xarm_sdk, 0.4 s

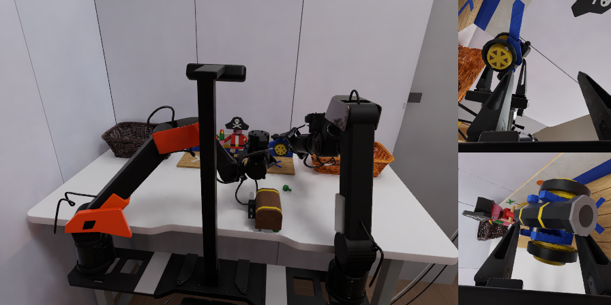R 441 -182 125, 78 54 -30, 9 -58 -81, 58. L 337 -102 151, 100 -4 -5, 6 64 76, 69. Camera -556 -117 520, 90 13 -41, 14 -99 1
right.set_servo_cartesian([441.1, -181.9, 125.3, -110.5, -30.1, -44.7])
right.set_gripper_position(529)
left.set_servo_cartesian([337.1, -101.7, 151.5, 93.4, 40.1, 89.7])
left.set_gripper_position(624)

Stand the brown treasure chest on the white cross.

right.set_servo_cartesian([469.8, -172.5, 99.4, -111.9, -28.5, -41.7])
right.set_gripper_position(160)
left.set_servo_cartesian([337.1, -101.5, 151.3, 93.4, 40.1, 89.7])
left.set_gripper_position(627)
